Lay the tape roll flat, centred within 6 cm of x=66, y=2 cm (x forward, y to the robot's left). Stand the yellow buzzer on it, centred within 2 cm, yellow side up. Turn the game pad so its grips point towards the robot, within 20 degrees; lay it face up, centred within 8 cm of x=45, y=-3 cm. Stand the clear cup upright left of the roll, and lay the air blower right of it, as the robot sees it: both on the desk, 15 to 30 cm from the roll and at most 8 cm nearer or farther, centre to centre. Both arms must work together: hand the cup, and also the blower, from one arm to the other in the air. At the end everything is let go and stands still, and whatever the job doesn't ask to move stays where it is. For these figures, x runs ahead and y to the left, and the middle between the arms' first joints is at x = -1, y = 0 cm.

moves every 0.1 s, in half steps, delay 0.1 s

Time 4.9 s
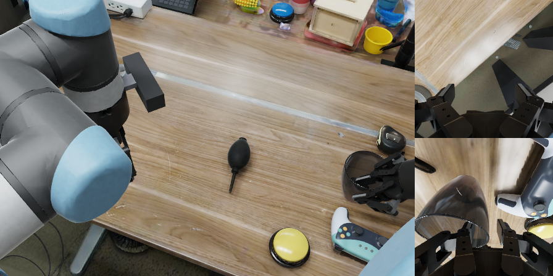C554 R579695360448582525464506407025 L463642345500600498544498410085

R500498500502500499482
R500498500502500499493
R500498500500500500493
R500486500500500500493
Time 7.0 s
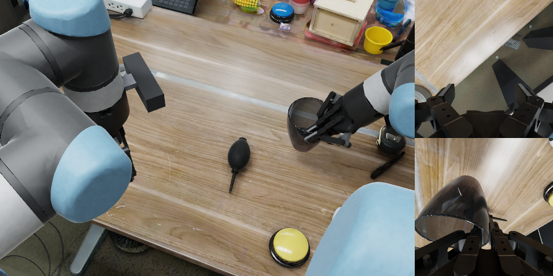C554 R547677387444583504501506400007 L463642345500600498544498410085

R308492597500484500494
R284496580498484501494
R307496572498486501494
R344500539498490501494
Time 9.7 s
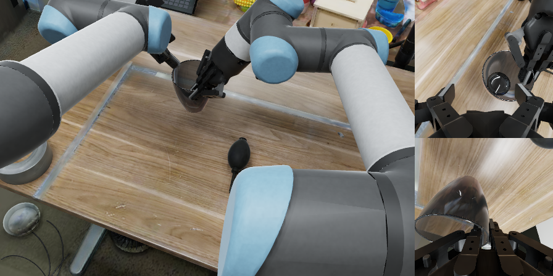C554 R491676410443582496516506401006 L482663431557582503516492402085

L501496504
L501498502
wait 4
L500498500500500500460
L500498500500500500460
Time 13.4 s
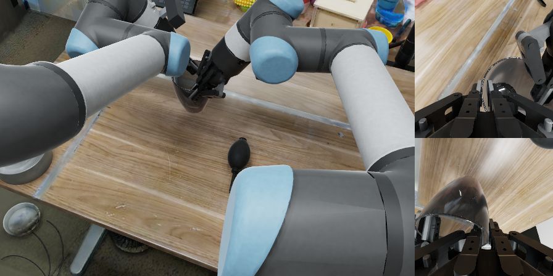C554 R491676410443582495516506401012 L492675432557582503516492402007

R517474500500500500518
R534450500502500499505
R547432500
R563418473499516498500
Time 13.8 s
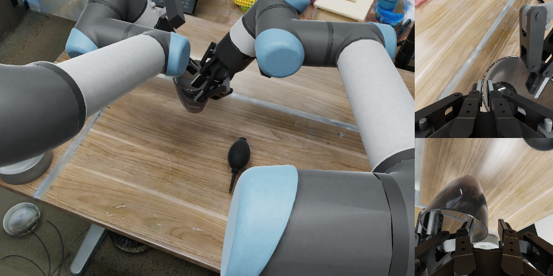C554 R494671410443582495516505401036 L492675432557582503516492402007

R570416447497534497500
R575418424496546495500
R571422421498546494500
R547450447499528496500
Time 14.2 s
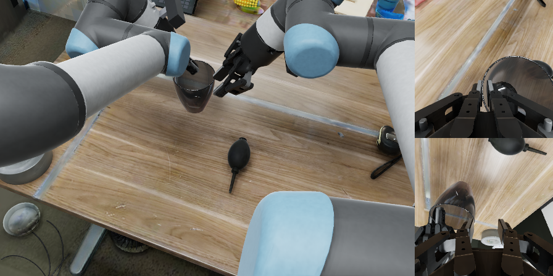C554 R506658400445583504497503400036 L492675432557582503516492402007

R523476477501514497500
R504498501
hold
hold
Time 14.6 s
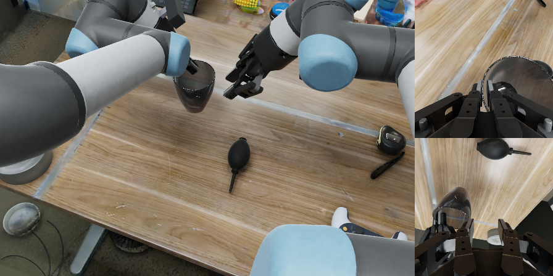C554 R510653396446584509487503401036 L492675432557582503516492402007

hold
R525504497500504500500
R588518491497518499500
R672538476497536497500
R742558451496554495500
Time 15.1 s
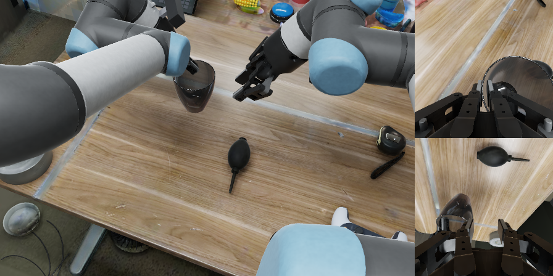C554 R519655395447584512481502402036 L492675432557582503516492402007

R777572419495564493500
R684548438496544495500
R679550418496546495500
R678554397496550495500
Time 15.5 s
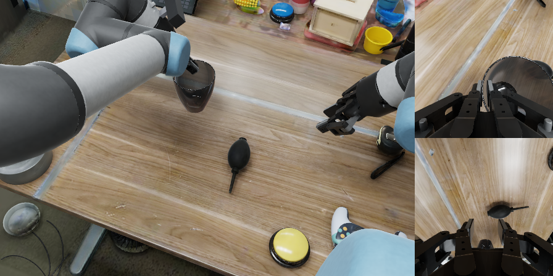C554 R559666383456586526451501413036 L492675432557582503516492402007

R716572358494564496500
R659556374495552498500
R596536414497534499500
R543514459499516498500
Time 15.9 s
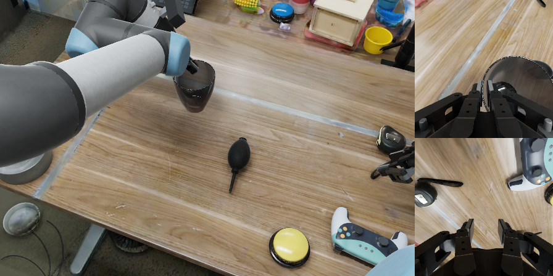C554 R591676362468588535425500434036 L492675432557582503516492402007

R511502490
hold
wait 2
L499538503
L494612502
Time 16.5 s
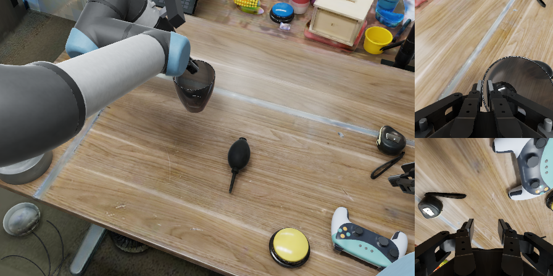C554 R594677359471588537422500437036 L492675432557582503516492402007

L492644496499500498493
L494602494
L496536495
L499510498
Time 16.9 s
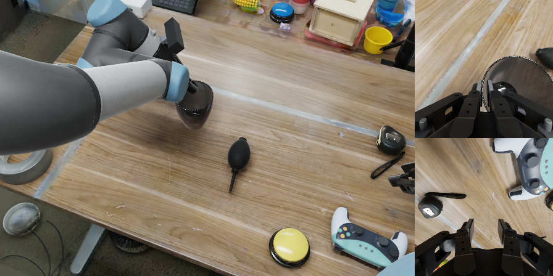C554 R594677359471588537422500437036 L491693432558581503516492402007

L499510498
L499508498
L499508498
L499506498
L499506498
L500504500
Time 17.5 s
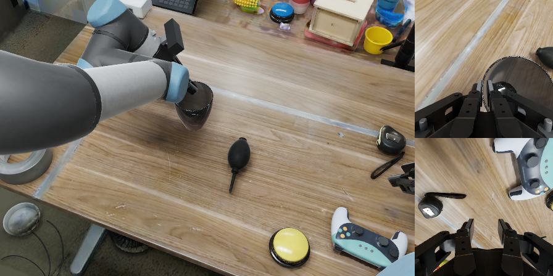C554 R594677359471588537422500437036 L491693431558581503516492402007

hold
L500500500500500500540
L498498501500500500540
L491488499500500500540
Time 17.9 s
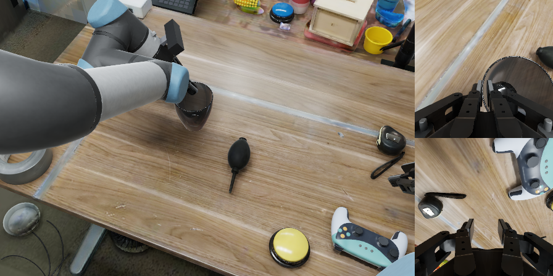C554 R594677359471588537422500437036 L491694431558582503516492402012

L485476499500500500540
L473450497500500500540
L464432494502500499537
L497416474495490508524
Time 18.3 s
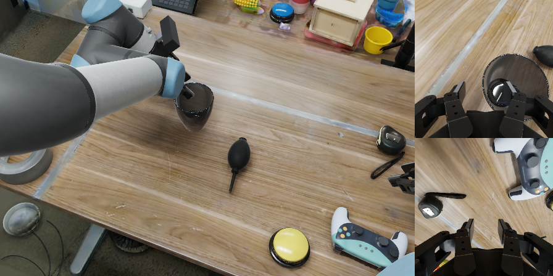C554 R594677359471588537422500437036 L488690431558582502516491402062

L534414454485478518511
L570418436478470527500
L575422432478470527500
L580426433480472526500
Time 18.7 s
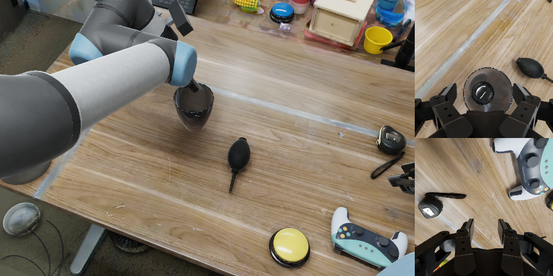C554 R594677359471588537422500437036 L494676423547588501530485406080

L580424433480470526500
L551448458489482517500
L525472482496492508500
L503492501
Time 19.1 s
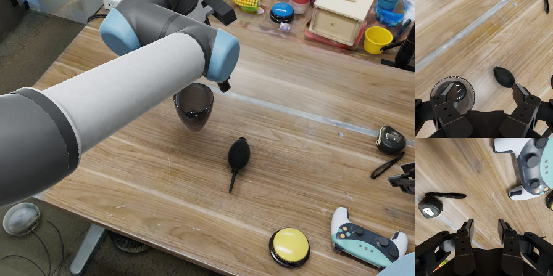C554 R594677359471588537422500437036 L505666413535594497546480413080

L503492501
L500494500
L500494500
L500496500
hold
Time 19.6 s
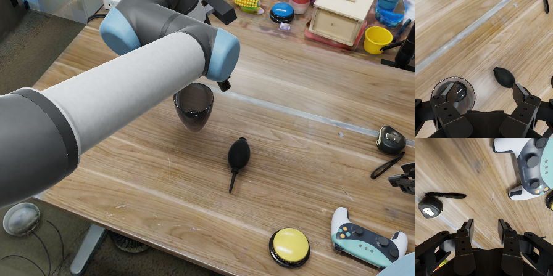C554 R594677359471588537422500437036 L505665413535594498546481413080

hold
L504502499496496501500
L511516496489490506500
L523534492478478514500
L531556487466470523500
L538568482458460532500
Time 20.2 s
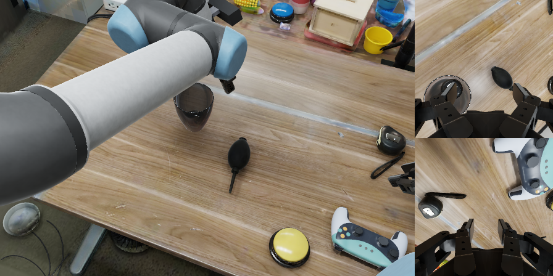C554 R594677359471588537422500437036 L508668412530595492554476419080

L541578477456456537500
L542580470459452545500
L538578465460452548500
L534572460466454553500
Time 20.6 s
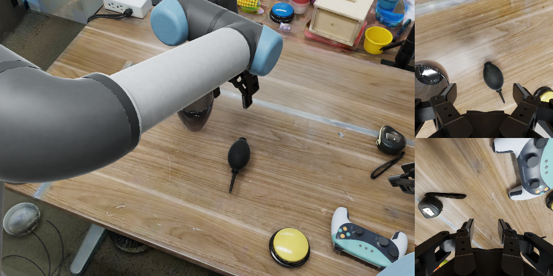C554 R594677359471588537422500437036 L515681407512596473579474445080

L529566462472458551500
L524556466478466546500
L518544472483474536500
L510528481490484525500
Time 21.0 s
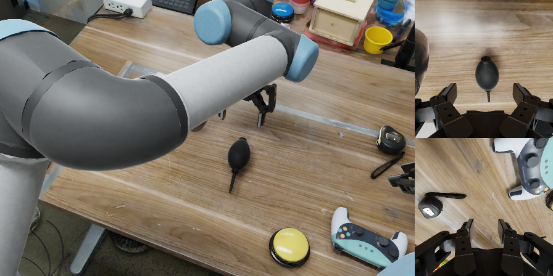C554 R594677359471588537422500437036 L520691401493590458595494470080

L505516490496492512500
L501510497
L500508500
L500506500
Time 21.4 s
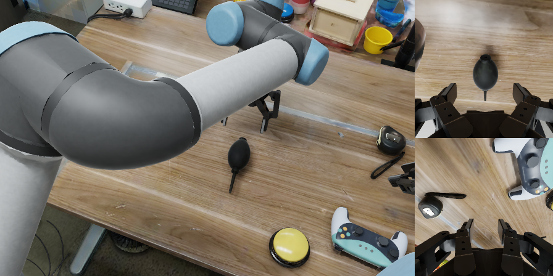C554 R594677359471588537422500437036 L520693399488588455597500475080

L500506500
L500504500
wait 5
L498522490
L494568466
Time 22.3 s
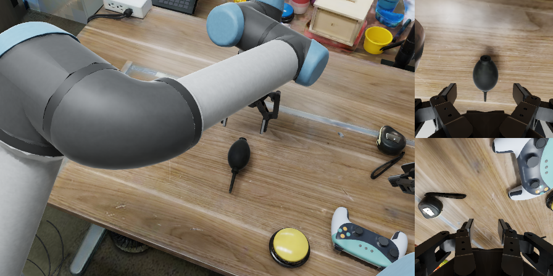C554 R594677359471588537422500437036 L520694399488588454597501475080

L487608441
L487598441
L491548465
L498508490
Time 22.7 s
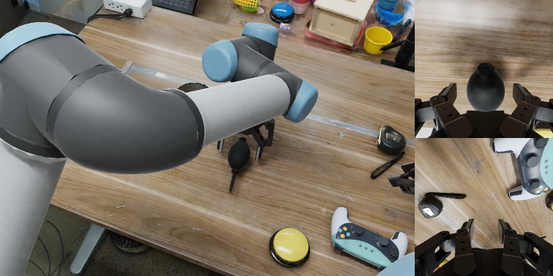C554 R594677359471588537422500437036 L518710391487588454597501475080

L502494499
L502494499
L502494499
L500494500
L500496500
hold
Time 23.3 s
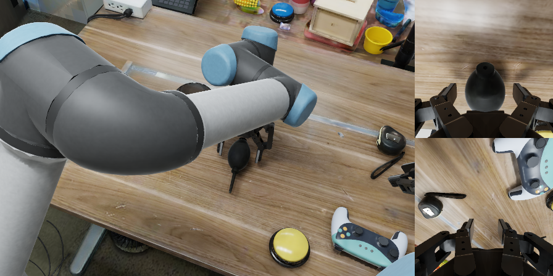C554 R594677359471588537422500437036 L518711390488588454597501475080

hold
hold
L499498498500500500460
L499498498500500500460
L500498500500500500460
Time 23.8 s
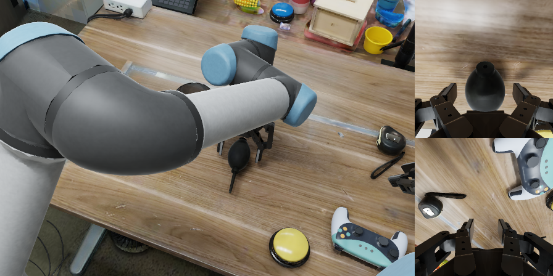C554 R594677359471588537422500437036 L518710390488588454597501475072

L500500500500500500460
L500500500500500500460
L500500500500500500460
L500490500500500500460
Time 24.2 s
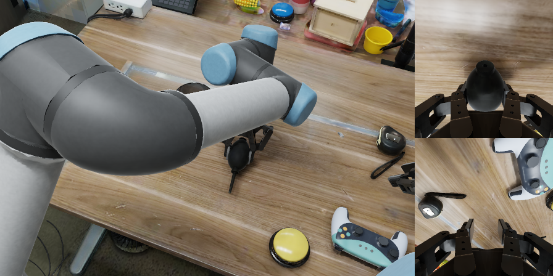C554 R594677359471588537422500437036 L519710390488588455597500475041

L500478500500500500460
L514456497500484500490
L528442494500466500490
L558432490500454500490
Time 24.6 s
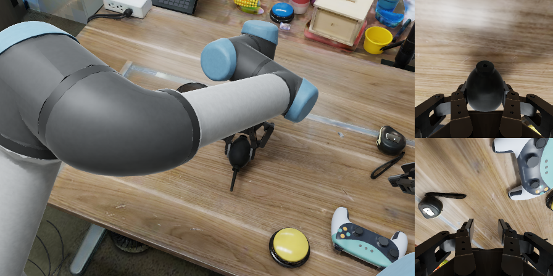C554 R594677359471588537422500437036 L520705390490588454598501480041

L577434485500454500490
L594434483500454500490
L596436482500454500490
L596434484502454499490
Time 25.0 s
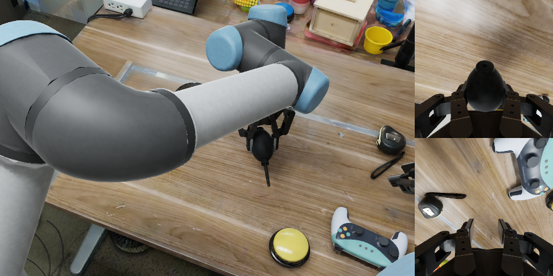C554 R594677359471588537422500437036 L533694387503588453600501509041

L598436482502454499490
L564456488501470497490
L530480495499488498490
L503496503
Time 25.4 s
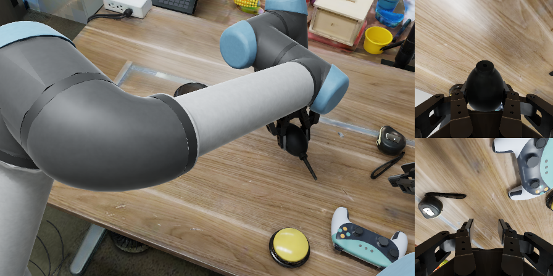C554 R594677359471588537422500437036 L547685384515588455595501532041

hold
hold
hold
L509504501502496499490
L533510499503488501490
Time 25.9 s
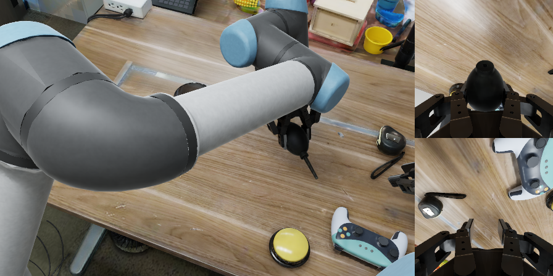C554 R594677359471588537422500437036 L547684384515588455595500532041

L568518493503478501490
L596524484501470502490
L613528478500466500490
L618528472498464501490
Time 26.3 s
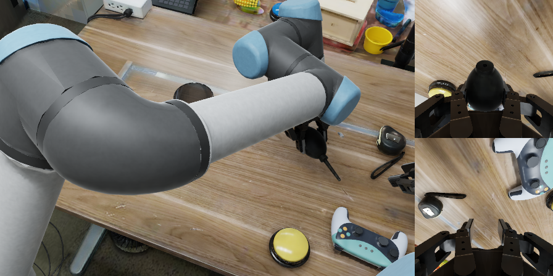C554 R594677359471588537422500437036 L559687382521589459589500545041

L611526471497466499490
L590522472497472499490
L558516479497482499490
L526510489497492499490
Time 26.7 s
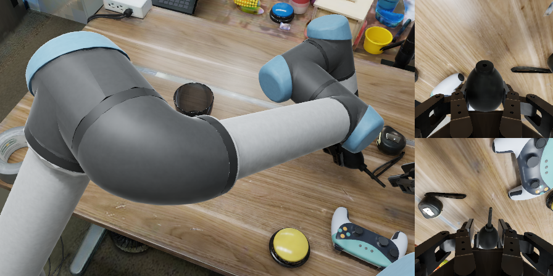C554 R594677359471588537422500437036 L578690378529588463579500562041

L507506495
L501506497
L501506497
L499506498
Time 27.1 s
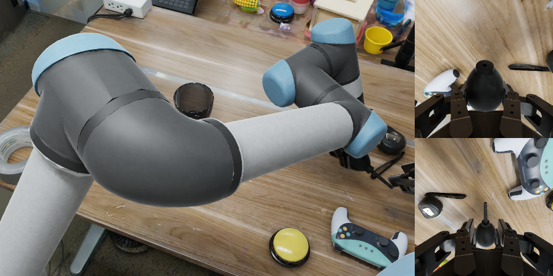C554 R594677359471588537422500437036 L580691377531588463577500563041

L500504500
hold
hold
hold
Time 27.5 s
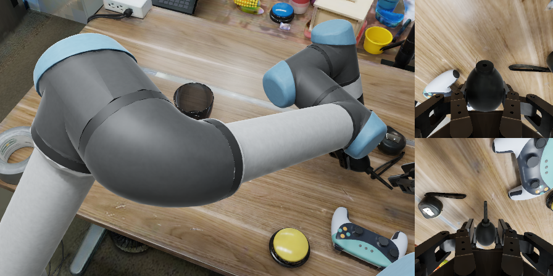C554 R594677359471588537422500437036 L580691377531588463577500563041

hold
R493532515
R473588537498498501500
R463614545
R472578527
R490526508
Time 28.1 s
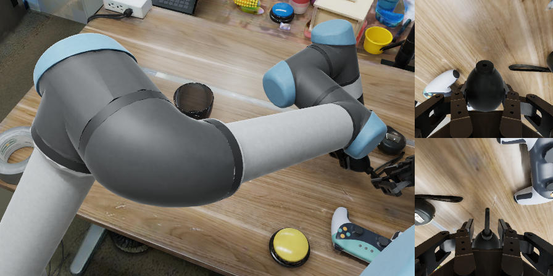C554 R590690365470588536423500436036 L580691377531588463577500563041

R499504498
R499504498
hold
R499502498500498500464
R499502498500498500464
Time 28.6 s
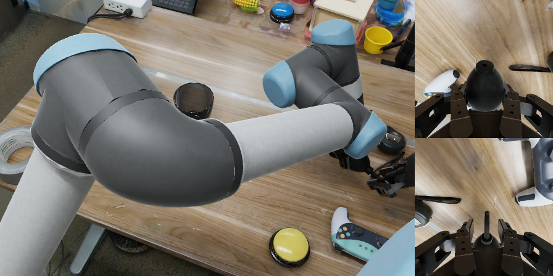C554 R589692365470588536423500436036 L580691377531588463577500563041

R499502498500498500465
R500500500500500500480
R500500500500500500493
R500500500500500500494
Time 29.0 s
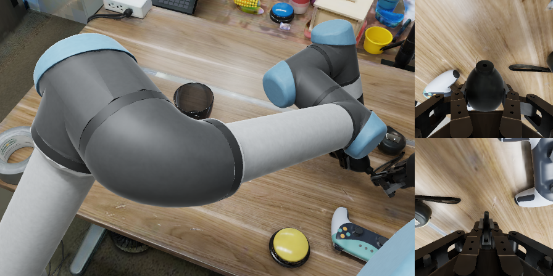C554 R589692365470588536423500436006 L580691377531588463577500563041

R500500500500500500494
L500500500500500500528
L500498500500500500528
L496486506500500500528
L491474510500500500523
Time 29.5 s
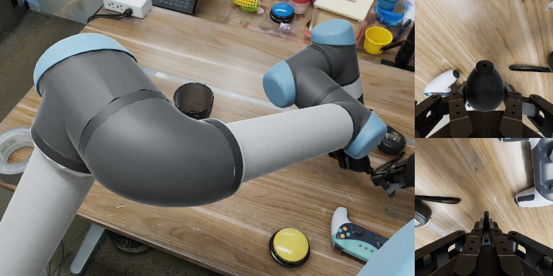C554 R589692365470588536423500436005 L580691377530588463577500563053

L480446522500500500511
L474426529
L448410538501484504500
L424410542502468510500
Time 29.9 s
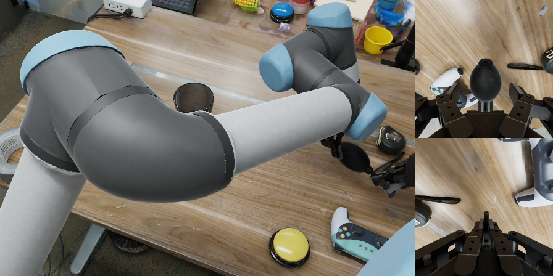C554 R589692365470588536423500436005 L576683381530588462577501564070

L403412544501456515500
L398418541500456513500
L395422538500456513500
L395424538500456513500
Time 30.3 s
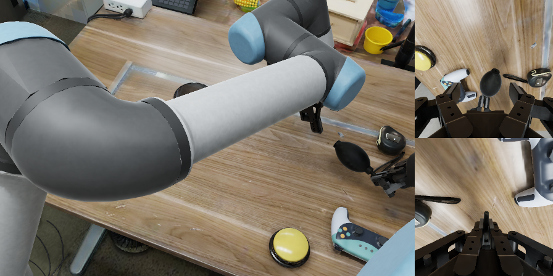C554 R589692365470588536423500436005 L559669388531590470558506581070

L432448525501472508500
L469474509501488504500
L497496499
L499496498
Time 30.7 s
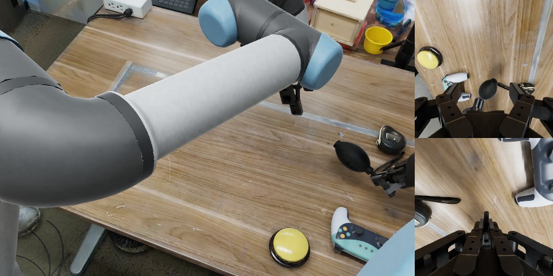C554 R589692365470588536423500436005 L549661393531592475545509589070

L499496498
L499496498
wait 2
R501536502
R500600500
R499628498
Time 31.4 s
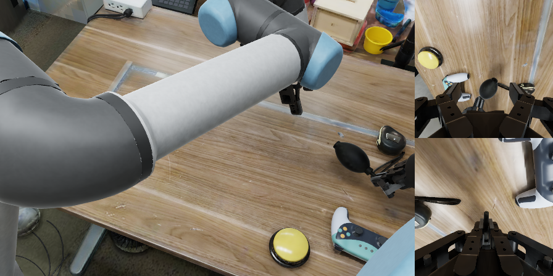C554 R589696365470588536423500436005 L548661392531592476545509589070

R497584497
R499526498
hold
hold
